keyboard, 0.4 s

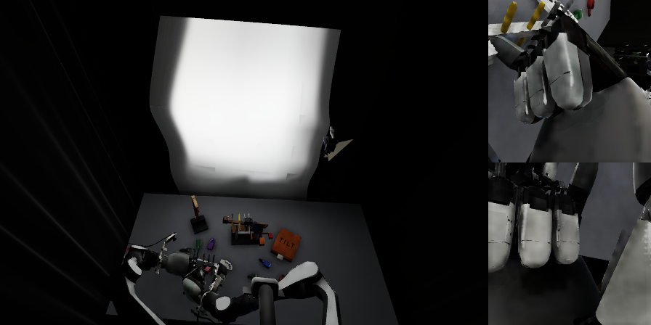R -109 1077 368, 25 82 52, 97 -17 -20, 34, tips 31 105 75, 33 45 81, 25 75 10, 40 75 -2, 55 74 -17. L -207 1128 455, 17 98 8, 94 -14 -31, 20, tips 35 -96 68, 35 -49 70, 16 -73 11, 30 -72 -4, 44 -72 -18. Camera 1166, 2 73 68, 100 -3 0

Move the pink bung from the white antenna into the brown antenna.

R> a8 r6 w9 i10 e8 j3 z6 L> x12
